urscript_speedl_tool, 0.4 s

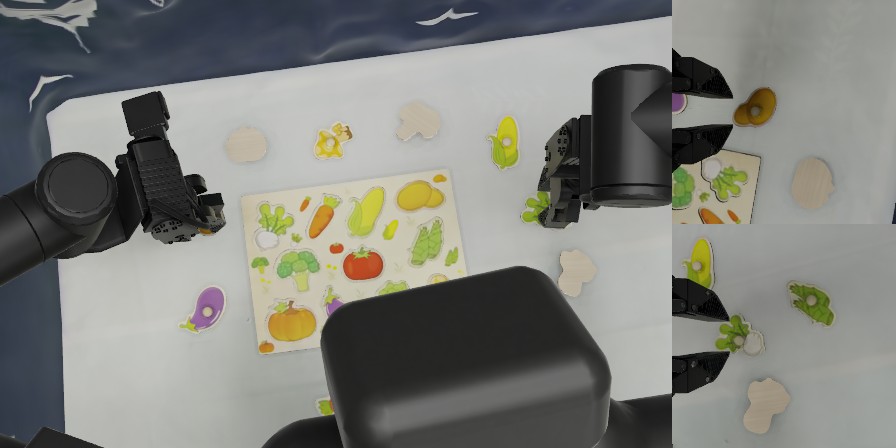R 285 1085 256, 0 100 0, -5 0 -100, 34. L -183 1085 228, 2 100 3, 95 -3 31, 30. Camera 1139, 0 98 21, 100 0 0

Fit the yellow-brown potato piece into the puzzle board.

speedl(in_tool([0.000, 0.000, 0.000, 0.00, 0.00, 0.00]), a=5) # right
rq_move(174) # right
speedl(in_tool([0.015, -0.001, 0.002, 0.07, -0.05, 0.01]), a=5) # left
rq_move(182) # left
